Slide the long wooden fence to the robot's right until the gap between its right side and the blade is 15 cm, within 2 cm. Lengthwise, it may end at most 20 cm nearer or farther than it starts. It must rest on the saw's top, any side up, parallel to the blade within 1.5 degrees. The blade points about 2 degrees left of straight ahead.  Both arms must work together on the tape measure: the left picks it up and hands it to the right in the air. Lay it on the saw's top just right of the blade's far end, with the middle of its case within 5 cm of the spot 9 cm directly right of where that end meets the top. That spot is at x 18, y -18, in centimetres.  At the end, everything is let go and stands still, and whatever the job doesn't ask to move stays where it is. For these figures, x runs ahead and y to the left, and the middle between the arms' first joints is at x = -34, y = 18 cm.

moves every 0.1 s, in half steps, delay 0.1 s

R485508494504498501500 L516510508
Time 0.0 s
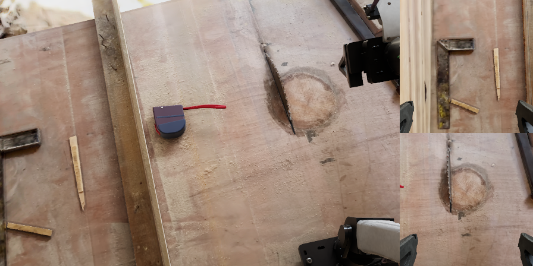C567 R574652347487587547598503522090 L407653310490589545598500520090

R470516488510496501500 L533520517
R449524481516494502500 L553534526496500499500
R440520478524494502500 L563536529
R441514487528498503500 L558532530500492500500
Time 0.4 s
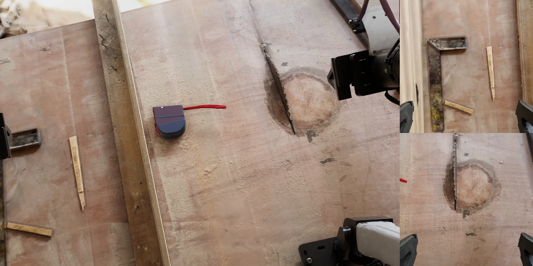C567 R568657344485587548596502526090 L413657312493590544599500516090

R442514491530500504500 L556536531500490500500
R443516498530502504500 L555536535500488500500
R439518496530502504500 L556540537498488499500
R460506504526504505500 L538532530498488501500
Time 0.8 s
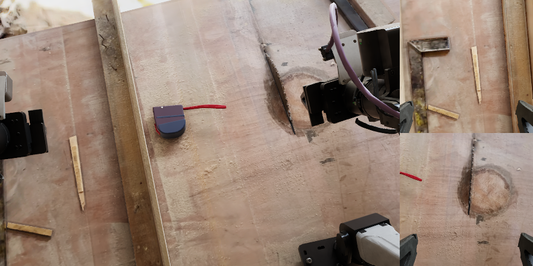C567 R557663338481581555594500533090 L425662317494590543599500514090

R460504504527506507500 L538534530498488501500
R454506502529506508500 L543536532499488502500
R438516492531502506500 L557544535498490501500
R457504499525504507500 L540536527498490501500
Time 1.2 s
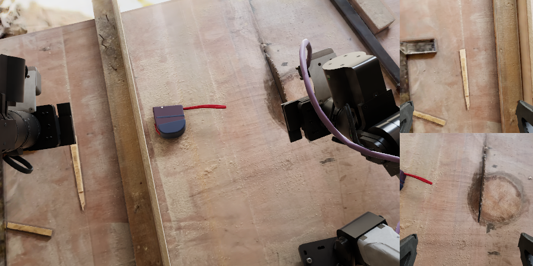C567 R549668335478576561593497537090 L434667322494591541599500515090

R460500504527508507500 L539536527498490501500
R455502505529508509500 L544536528499490502500
R440514493531504508500 L559544534498492501500
R459504500527506509500 L545538526498492501500
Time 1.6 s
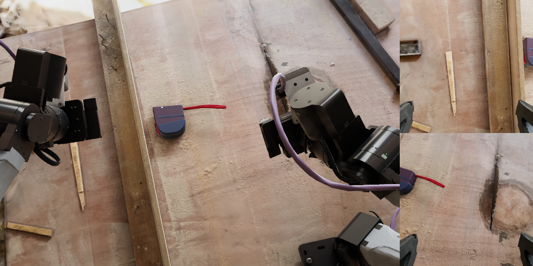C567 R540673332475570567591493541090 L443673326494591540599500516090

R460498504528508511500 L540536527498490501500
R452498502530508512500 L546532531499490502500
R436510492530504512500 L561538536498492501500
R453504498524506510500 L548528531
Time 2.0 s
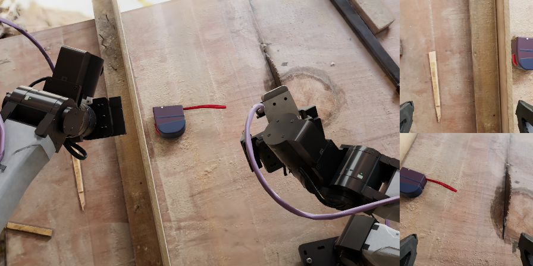C567 R532677329472563573589489544090 L451680330493593537599501517090

R456502501526508513500 L545522534502492501500
R451500498529506514500 L549520535504492501500
R435512487530502512500 L564528541502494501500
R452504494524504512500 L550526532
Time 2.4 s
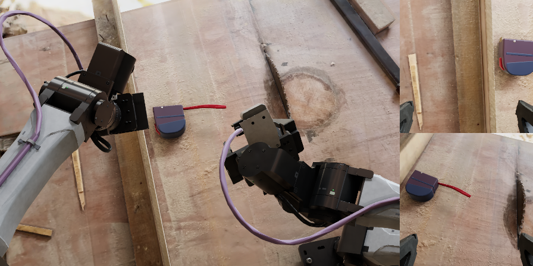C567 R523682326469555577588485546090 L460685335494593535599500517090

R453498498525506515500 L546528531499494502500
R448496495528504518500 L547526533501494502500
R436510485529502514500 L562530539501494502500
R453504492524502512500 L549528527
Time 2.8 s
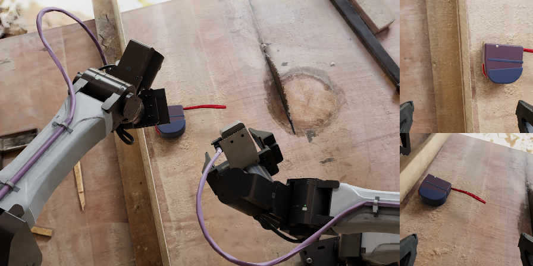C567 R514686323466547581586481547090 L470690340494594534599500517090

R458492495523504516500 L541528523499494502500
R461484498520504518500 L531522523499494504500
R460494494520502511500 L535518526499494502500
R467500493518502509500 L532522519
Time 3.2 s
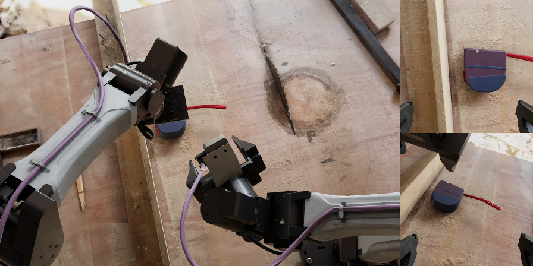C567 R507689320463540584586481547090 L477695344495594534598499518090

R474496495516502508500 L524522510497496505500
R484490498514504508500 L514516508497496505500
R488488499513504507500 L511512507498496506500
R490492497511504505500 L507512504497496505500
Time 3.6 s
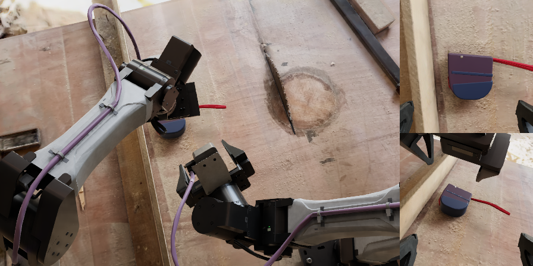C567 R503691319461534586586480547090 L482697346495594534598498518090

R488498497509502504500 L508514502497496505500
R489500495510502503500 L510516503497498505500
R489500495510502503500 L510518501496498507500
R491498496510502503500 L510516501496498507500
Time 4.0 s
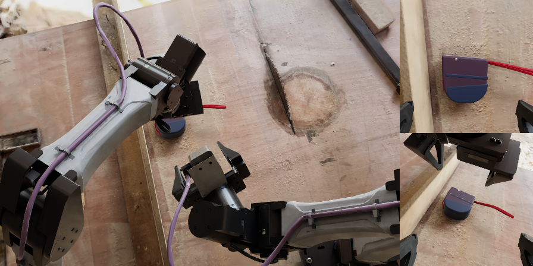C567 R500691319460532586586479547090 L484698347496594534598498518090

R496494499508502502500 L504512499497498505500
R500492500505504503500 L497510497496496507500
R504494501506504502500 L493508496496496507500
R504494501 L493508496496496507500
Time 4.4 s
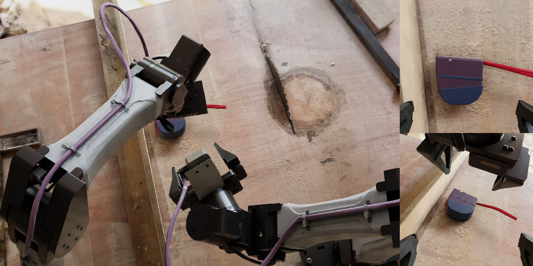C567 R499692318460530586586479547090 L486699348496594533598498518090

R504496501 L493508496496498507500
L495508497497498505500
L497506495
hold
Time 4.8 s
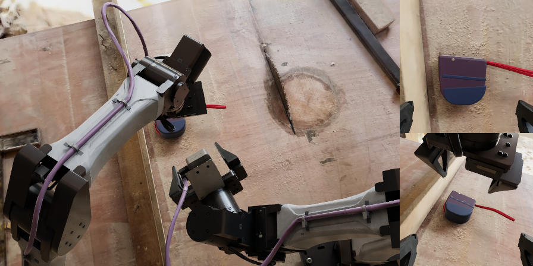C567 R500691318461528588586478546090 L485700348493595532598500519090

hold
hold
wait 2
L498508506496500501500
L498516508491500504500
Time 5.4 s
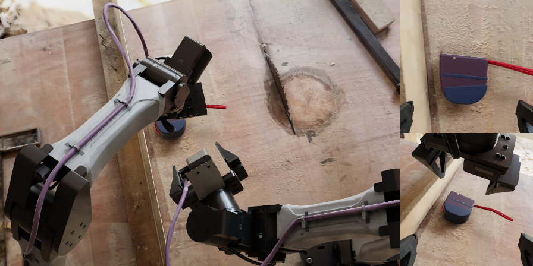C567 R500691318461528588587478545090 L485700347493595532598501519090

L496532514480500505500
L492546514471500507500
L488564513467500508500
L480570507465500507500
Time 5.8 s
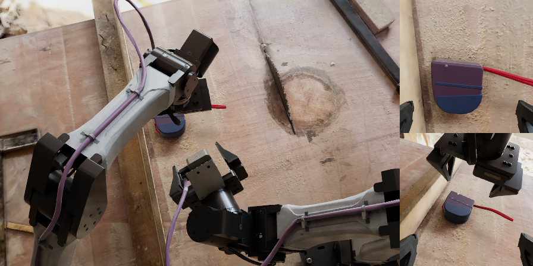C567 R500691318461528588587478545090 L487704352490596526598505520090

L478560498467500506500
L484550492475502502500
L488538491484502500500
L492532492488502499500
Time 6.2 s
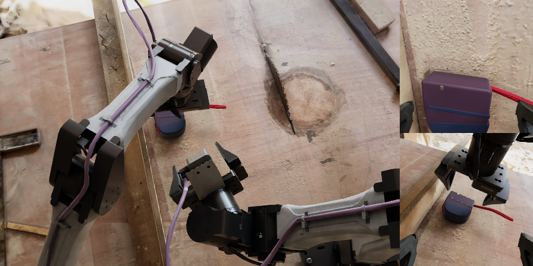C567 R500691318461528588587478545090 L485714354486598515597511520090

L493532496490502497500
L493532496492502498500
L494530498493502496500
L492528500495502497500
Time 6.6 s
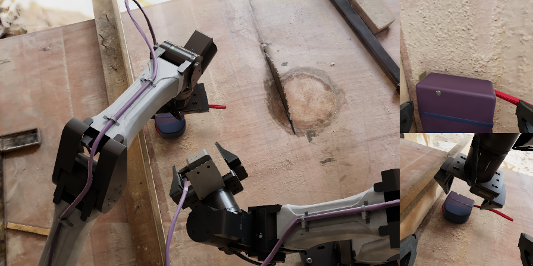C567 R500691318461528588587478545090 L485716354485598513597512520090

L490534497493502496500
L490538497492502498500
L491534496492502498500
L491528496492502498500
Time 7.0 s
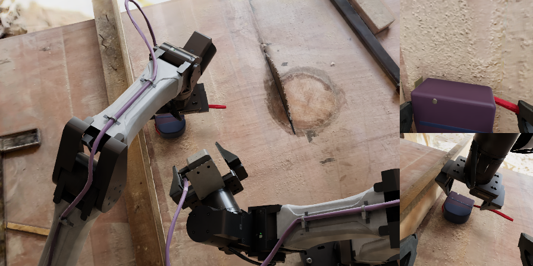C567 R500691318461528588587478545090 L485719355486598514597511520090

L491522494492502498500
L491518494492502498500
L491518494492502498500
L491518494492502498500
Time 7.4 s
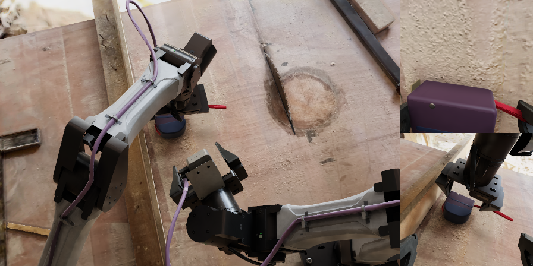C567 R500691318461528588587478545090 L485719355486598514597511520090

L493516494494502498500
L495512495
L499506496
hold
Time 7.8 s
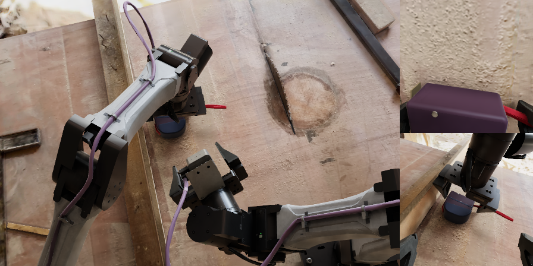C567 R500691318461528588587478545090 L484722354486598511598511519090

hold
hold
hold
L500498500500500500460
L500498500500500500460
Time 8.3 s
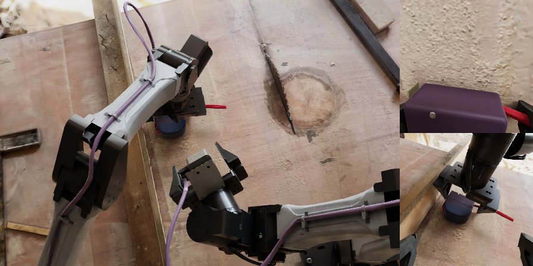C567 R500691318461528588587478545090 L484722354487599511598511519080

L502498501500500500460
L500498500500500500460
L500498500500500500460
L503480495501500498490
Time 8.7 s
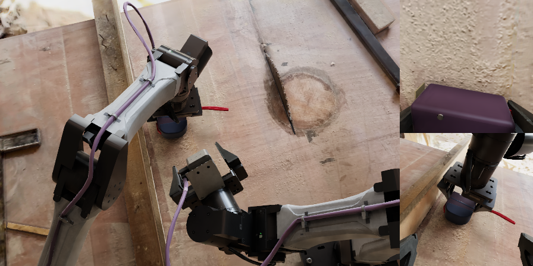C567 R500691318461528588586478545090 L484722354487599511598511518071

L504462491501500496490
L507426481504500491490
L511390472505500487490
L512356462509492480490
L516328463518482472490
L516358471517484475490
